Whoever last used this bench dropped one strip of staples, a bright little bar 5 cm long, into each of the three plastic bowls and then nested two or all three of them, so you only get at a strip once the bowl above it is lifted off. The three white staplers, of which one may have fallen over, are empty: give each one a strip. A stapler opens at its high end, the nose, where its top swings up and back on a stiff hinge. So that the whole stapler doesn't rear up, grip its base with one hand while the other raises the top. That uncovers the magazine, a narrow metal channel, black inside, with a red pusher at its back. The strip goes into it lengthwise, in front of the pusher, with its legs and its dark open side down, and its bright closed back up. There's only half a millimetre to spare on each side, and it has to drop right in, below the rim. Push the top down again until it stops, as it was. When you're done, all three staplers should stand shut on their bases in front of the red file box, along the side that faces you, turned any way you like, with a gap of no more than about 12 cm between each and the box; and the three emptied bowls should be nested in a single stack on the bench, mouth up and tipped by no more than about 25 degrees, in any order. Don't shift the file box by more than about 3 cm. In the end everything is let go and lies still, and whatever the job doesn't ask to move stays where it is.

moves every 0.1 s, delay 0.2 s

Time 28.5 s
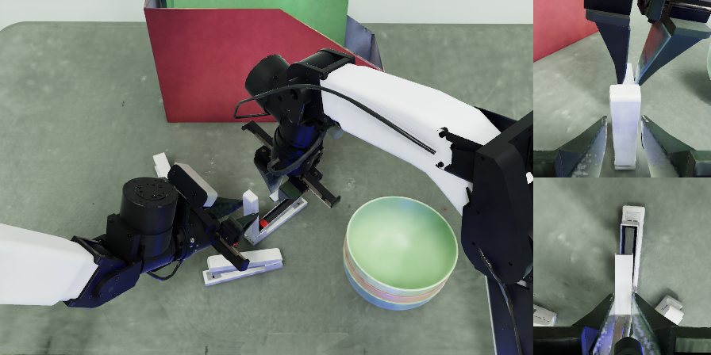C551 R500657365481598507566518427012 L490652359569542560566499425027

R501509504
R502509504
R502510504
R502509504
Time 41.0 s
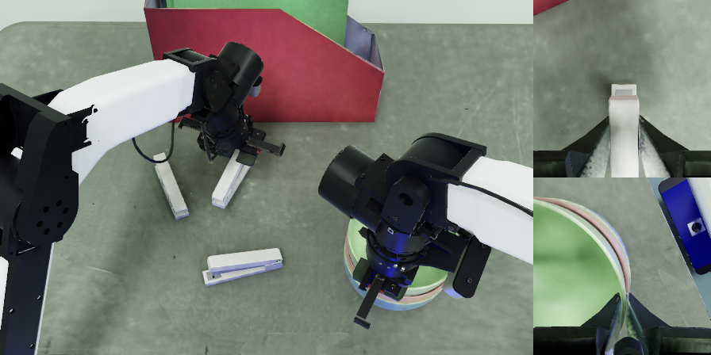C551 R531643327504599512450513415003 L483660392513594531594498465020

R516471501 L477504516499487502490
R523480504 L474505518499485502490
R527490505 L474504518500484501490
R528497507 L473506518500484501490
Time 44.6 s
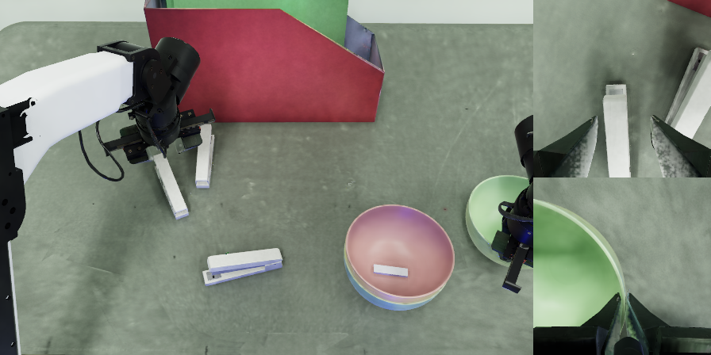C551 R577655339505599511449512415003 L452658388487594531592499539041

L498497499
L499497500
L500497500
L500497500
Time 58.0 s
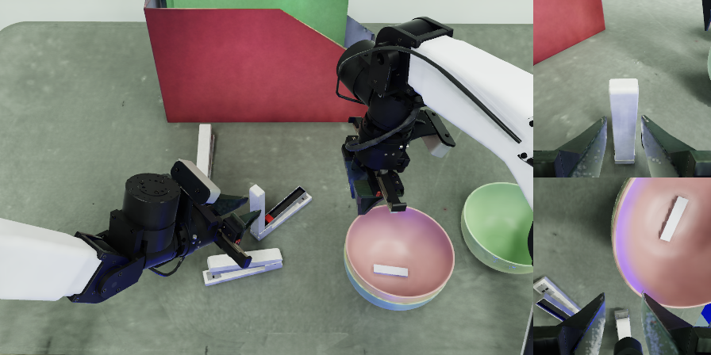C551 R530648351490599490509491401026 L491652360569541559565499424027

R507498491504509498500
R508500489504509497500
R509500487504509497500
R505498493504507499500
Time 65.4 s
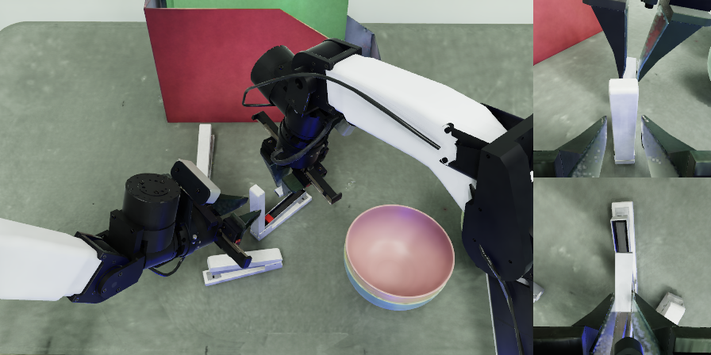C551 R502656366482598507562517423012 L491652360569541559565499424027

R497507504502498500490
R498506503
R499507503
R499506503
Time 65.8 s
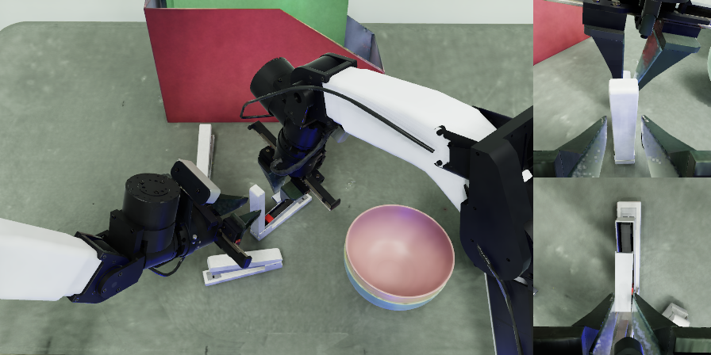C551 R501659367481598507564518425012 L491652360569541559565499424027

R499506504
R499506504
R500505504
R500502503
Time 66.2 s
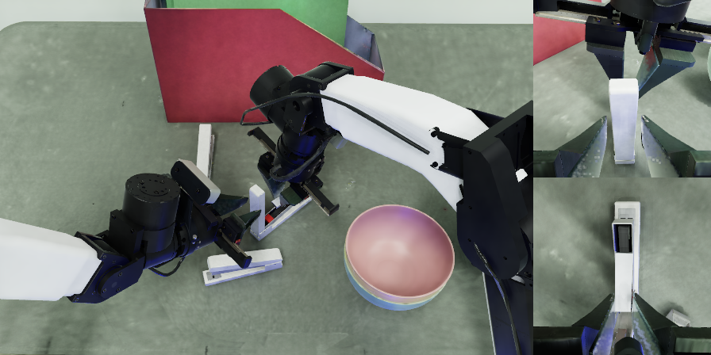C551 R501663367481598507564518425012 L491652360569541559565499424027

R500500503
R500499503
R500498504
R500498504
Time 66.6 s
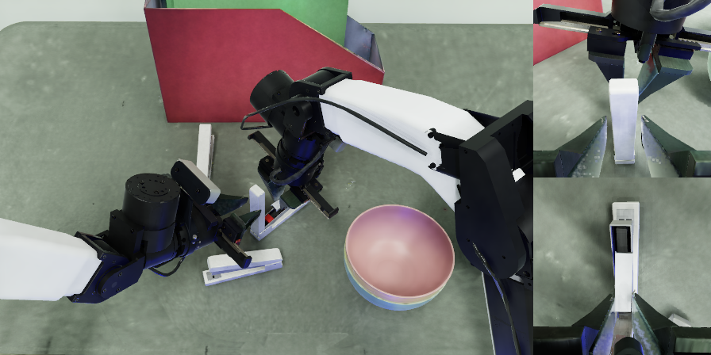C551 R501663367481598507564518425012 L491652360569541559565499424027

R500498503
R500498503
R500498503
R500498502
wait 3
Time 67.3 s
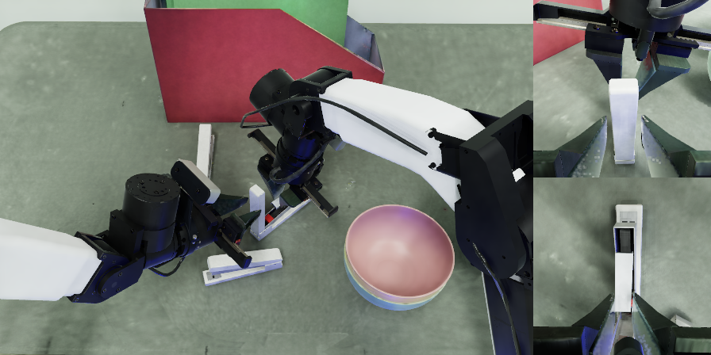C551 R501663368481598508564518425012 L491652360569541559565499424027

R501502502500499500490
R502505504500498500490
R502505504
R501503502
R500502500
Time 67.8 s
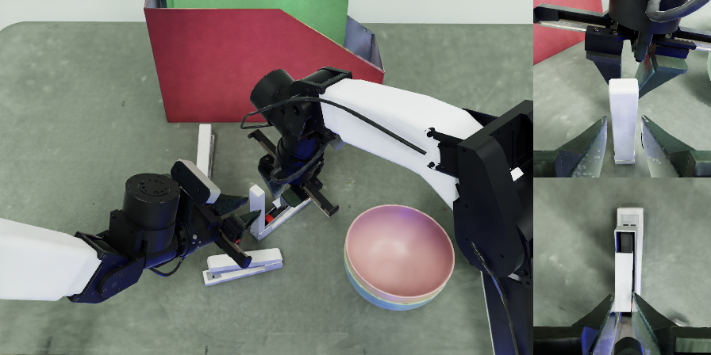C551 R502664369482598508565518426012 L491652360569541559565499424027

R500503499
R501503498
R502503497
R502502497
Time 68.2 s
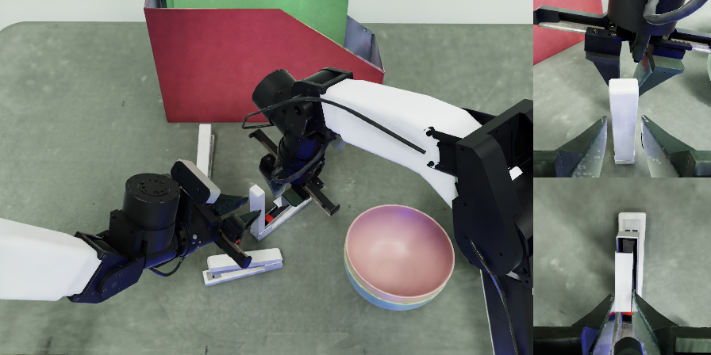C551 R502665369482598508565518426012 L491652360569541559565499424027

R501501498
R501501498
R501502498
R500502499
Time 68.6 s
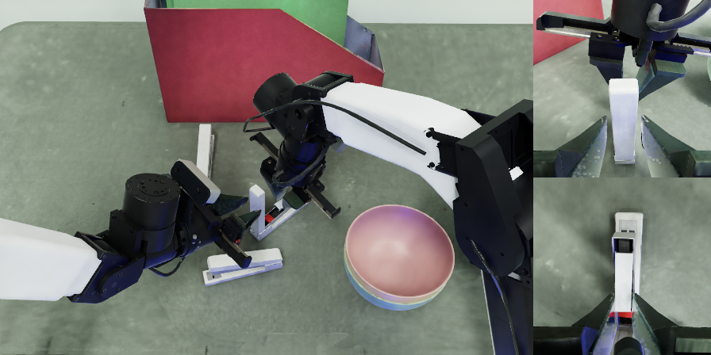C551 R502666368482598509565519426012 L491652360569541559565499424027

R500502499
R499502500
R499502500
hold
hold
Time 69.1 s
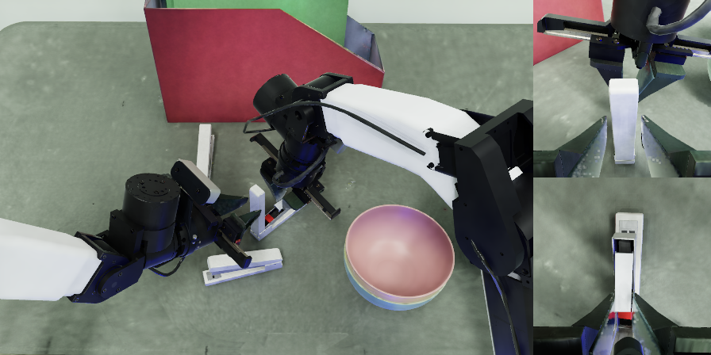C551 R502666368482598508565519426012 L491652360569541559565499424027

hold
R500501499500499501514
R500501499500499501507
R500500499500500501505
hold
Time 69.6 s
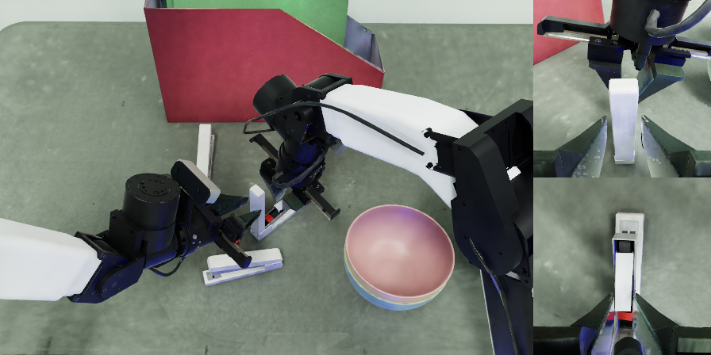C551 R502667368481598508566519427020 L491652360569541559565499424027

hold
hold
hold
R500490500
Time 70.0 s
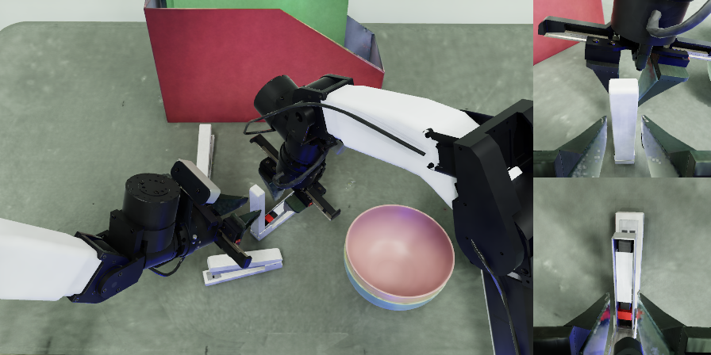C551 R502667368481598508565519427019 L491652360569541559565499424027

R500480500
R500483500
R501492499
hold
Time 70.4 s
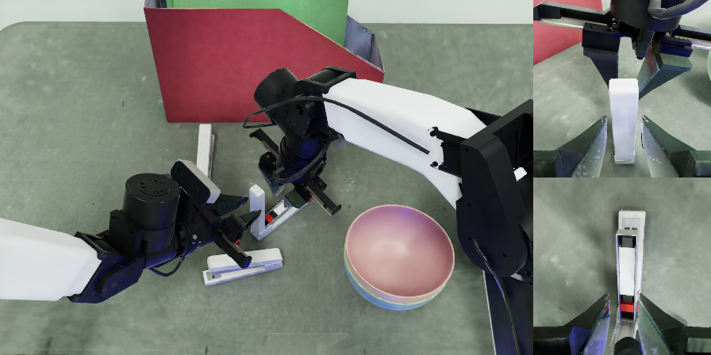C551 R501661369480598509565520427019 L491652360569541559565499424027

hold
hold
hold
hold
hold
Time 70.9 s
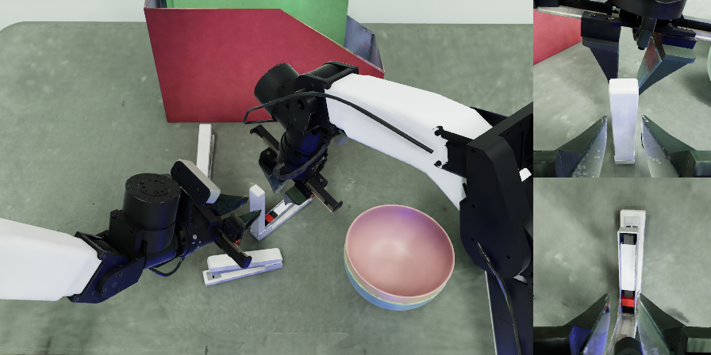C551 R502661368481598509565519427019 L491652360569541559565499424027

hold
R505486499497506499500 L503498502
R511473497494512498500 L506497505500499500500
R519470494492517498500 L507496507499498500500
R526474491491519497500 L507498507
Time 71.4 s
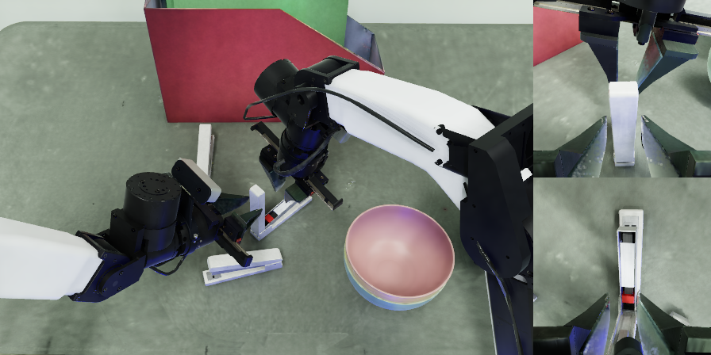C551 R503655368482598507559516421019 L492650361570541559565500424027

R529482490492518497500 L503500505499498501474
R530488490493517497500 L501501501499499501474
R530493490493517497500 L499502500499499501481
R530496490493517496500 L499502500499499501481
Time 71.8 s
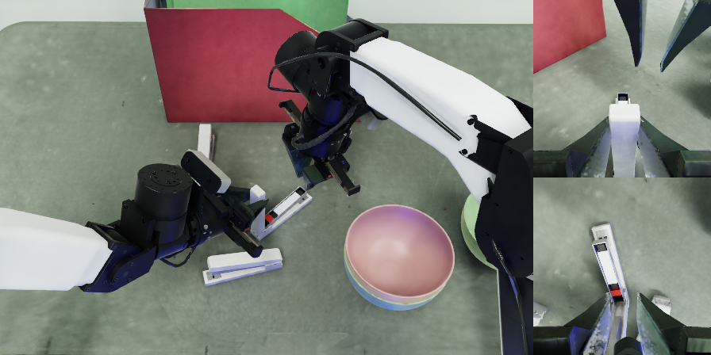C551 R512648366485599502543508410019 L494649363569541560566499425020

R531499490493516496500 L503503503494499507481
R531500489493516496500 L507504506488500513490
R531500489494516496500 L507507507485500517490
R531500490494517496500 L505512505483500518490
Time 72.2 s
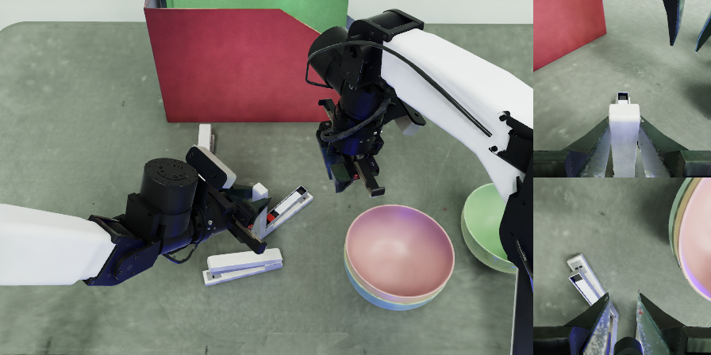C551 R523647363489599497524499403019 L496648364566548558566499425020

R531500490494516495500 L504516504482500519490
R532501490494516494500 L503515503482500519490
R533501490495516494500 L502516502483500519490
R533501490495517494500 L501516501483500519490
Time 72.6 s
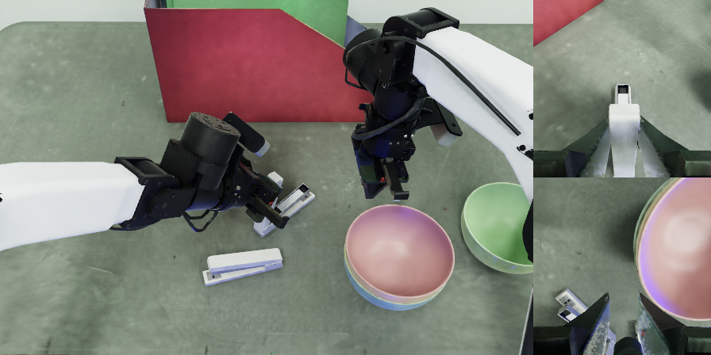C551 R534647360492599492504492400019 L500650368554571546567498426020

R521500493497511495500 L500517499483500520490
R509500495498505497500 L498517498482500520490
R502500496 L498522499485500516490
R502500496 L499526499488500513490
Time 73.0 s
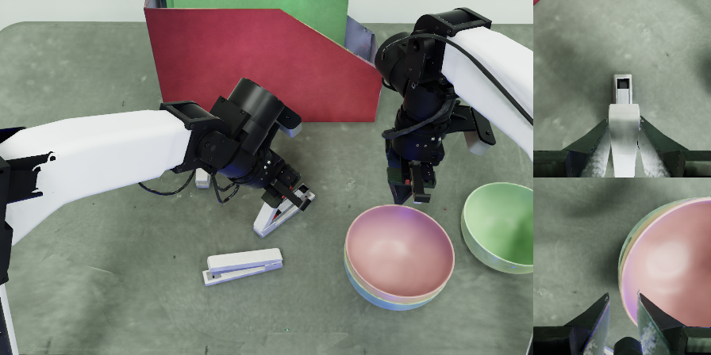C551 R542647358495599489490489401019 L503654371535589530567499426020

R502500497 L501530501493500508490
R502500497 L502536501495500505490
R502500498 L500538500496500504490
L496537497496500505490
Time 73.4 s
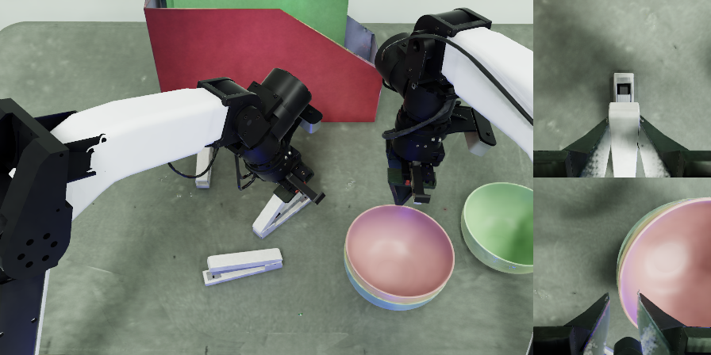C551 R542647357496599488489488401019 L507660374531591527567499426020

L493528494495500505490
L491521492495500505490
L490517490495500505490
L490517490495500505490
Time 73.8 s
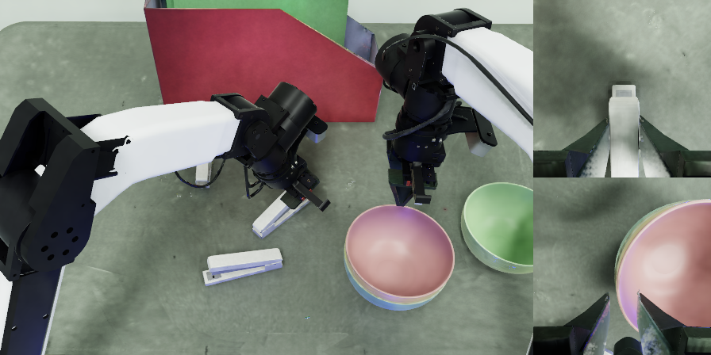C551 R542647357496599488489488401019 L508664375531591527567500426020

L490516490494500505490
L489516490494500505490
L491513492495500505490
L494503495497500504490
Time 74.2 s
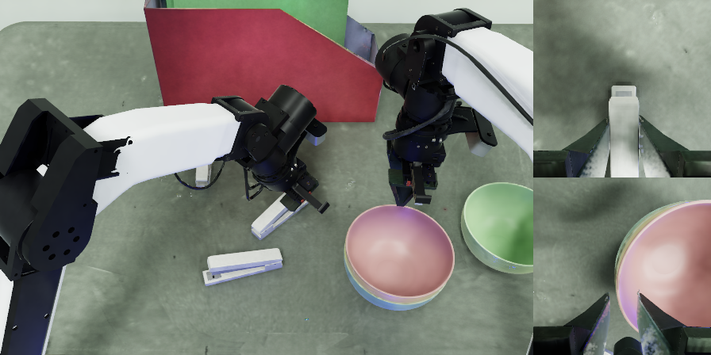C551 R542647357496599488489488401019 L507666375530592526567499426020

L495498496497500503490
L496495496497500503490
L498493498
L501491501
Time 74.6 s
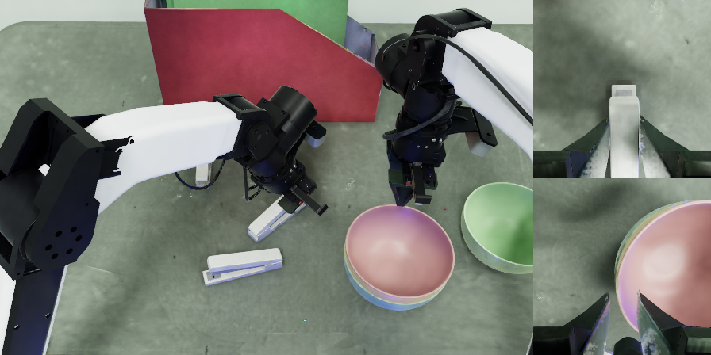C551 R542647357496599488489488401019 L506666373527594523567499426020

L503488503
L505486506
L507483507503500497490
L509484509504500496490
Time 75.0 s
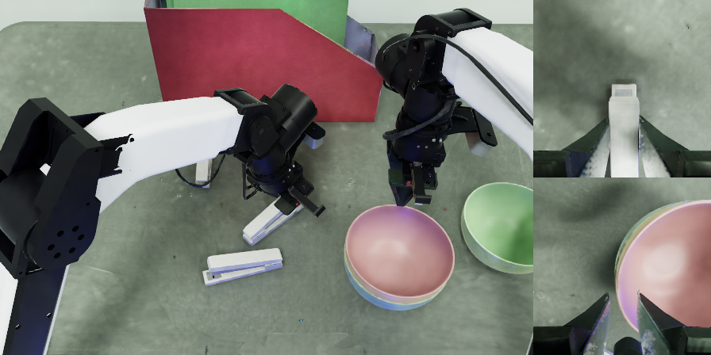C551 R542647357496599488489488401019 L504666372523595519567499426020

L509485510505500495490
L510486510505500495490
L509487510505500495490
L509487510505500495490
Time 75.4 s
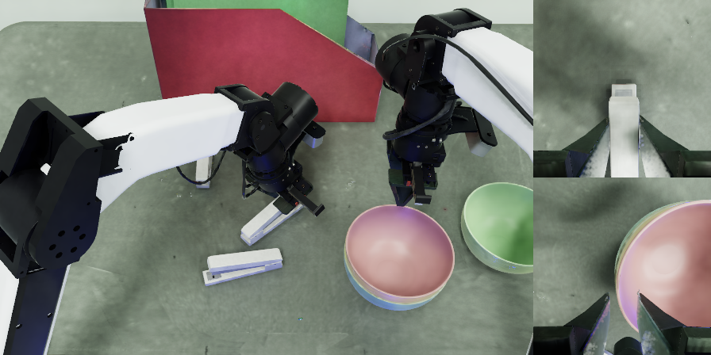C551 R542647357496599488489488401019 L504665371522596518567499426020

L509487510505500495490
L508488509505500496490
L506490506503500497490
L503494504
L501498501
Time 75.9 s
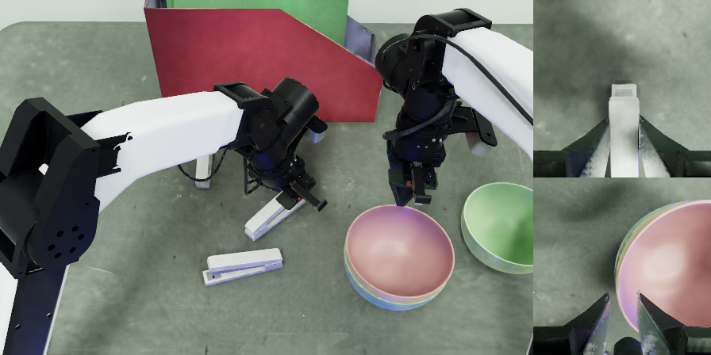C551 R542647357496599488489488401019 L506662374526594522567499426020

hold
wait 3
R500509500501500500500 L497500510500494500490
R500517500502500500500 L494499520499488500490
R499520502 L492500527499483501490
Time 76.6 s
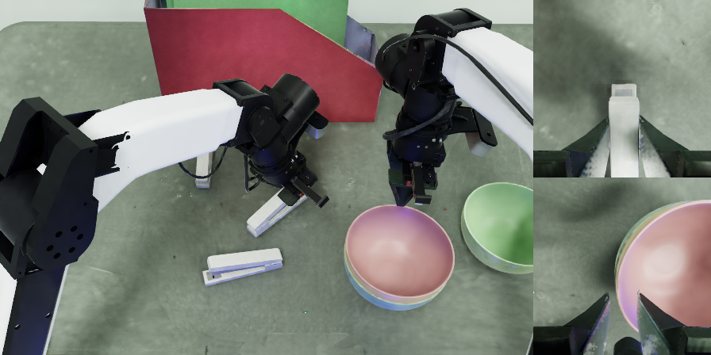C551 R542648357496599488489488401019 L506661375526594523568499426020

R498517504 L490502527498482502490
R498509504502500500481 L488503526498482502490
R498504503502500500481 L490503525498483502490
R498501502501500500493 L490504525499483502490
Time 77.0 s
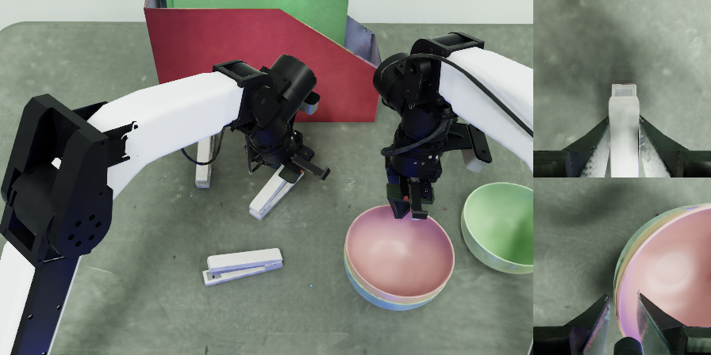C551 R543654357497599489489489401008 L504660386521594528581499442020

R499501502 L489504525499482501490
R499501502 L488505525499482501490
R499501502 L488506525499482501490
R499486502 L491512517499486502490
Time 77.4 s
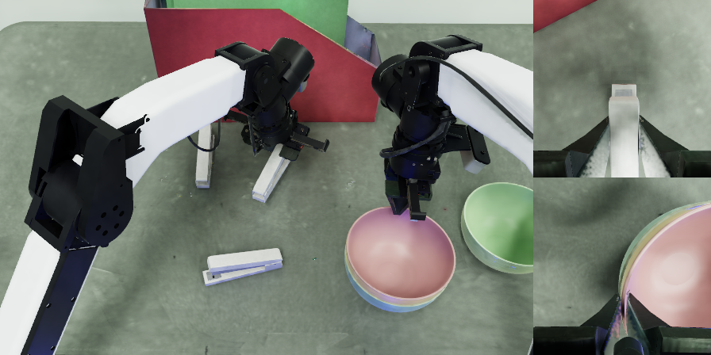C551 R543654357497599490489489401003 L501660397515593532593498462020

R499471501 L493518508499491502490
R500467499 L496517502499495501490
R504469496499494500498 L498516502500497501490
R508470497499488499498 L499517502
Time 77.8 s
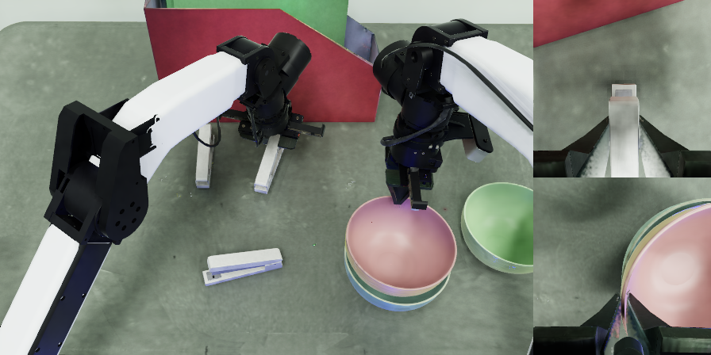C551 R542647358496600492489491401003 L499664400511594533596499472020

R517478500499482499498 L499514502
R524488502499480499498 L498509501
R528496504499479498498 L498508501
R527497506499478499498 L498508501
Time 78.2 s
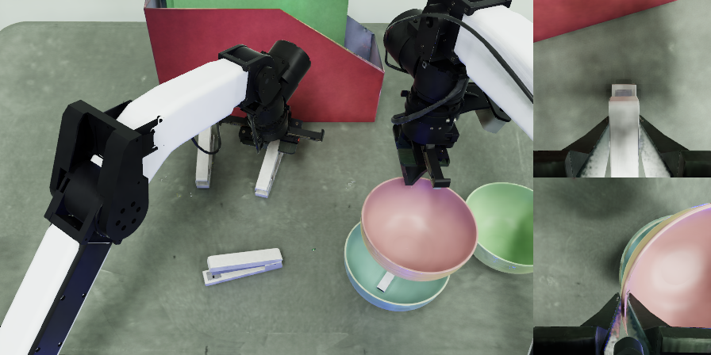C551 R547639359498600491506491401003 L499666401511594533596499472020

R527497506499477499498 L498508501499499501517
R527498506499477499498 L498508501499499501517
R527499506499477499498 L498507500499499501514
R527500507499478499498 L499502498
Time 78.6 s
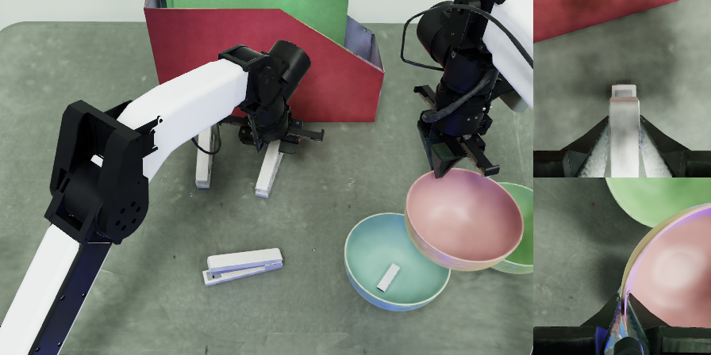C551 R557638361501600490531490405003 L499667401511594533596499473034

R525501506499479499498 L499485498499499500507
R523501506499480499498 L500470498499498500507
R518500505500484499498 L500468498499497500500
R520502506500483499498 L496481489496490500500
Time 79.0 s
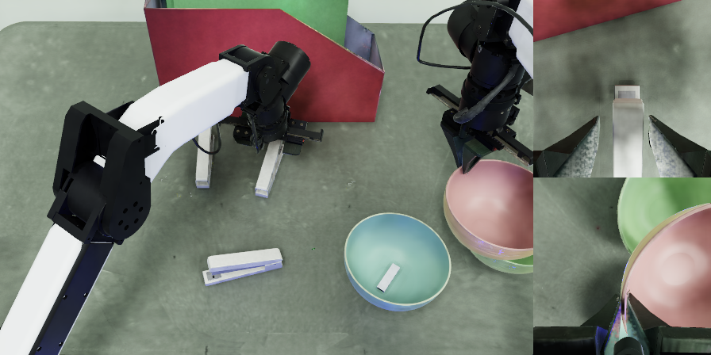C551 R567639363504599489553489416003 L499662402511593534597498475041

R523504508500481499498 L493493481493484500500
R516503506500486499498 L493496477492480499500
R508501503500493499498 L493494478494479498500
R501499501501497500498 L493494477495478498500
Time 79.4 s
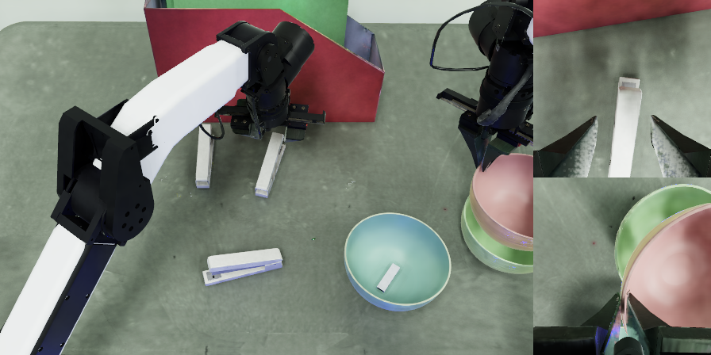C551 R575640365507599489567488427003 L497657396505596529600496494041

L492496477495478498500
L492497477495477499500
L492497477495477499500
L492498477496477500500
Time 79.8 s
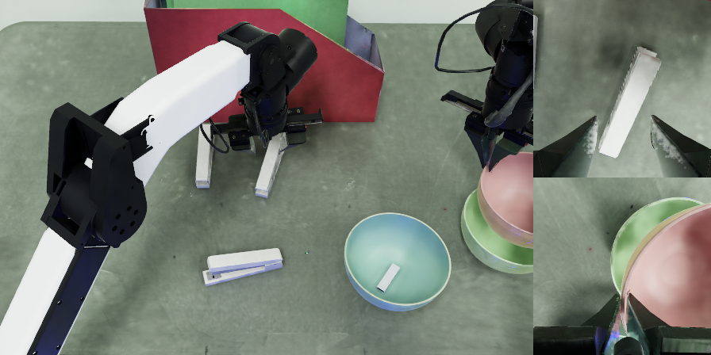C551 R575640365507599490568488428003 L495657389501597525598495518041

L491498476496478500500
L491498477497478501500
L491497477497477501500
L491497477497477501500
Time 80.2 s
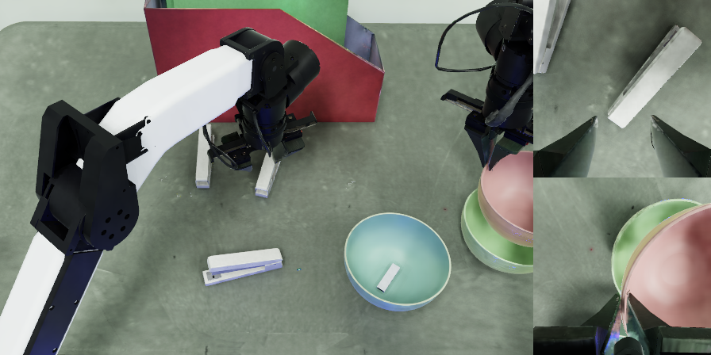C551 R575640365507599490569488428003 L493657380494598519588496547041

L490498476497477502500
L490498476497477502500
L490498476498477503500
L490498476498477503500
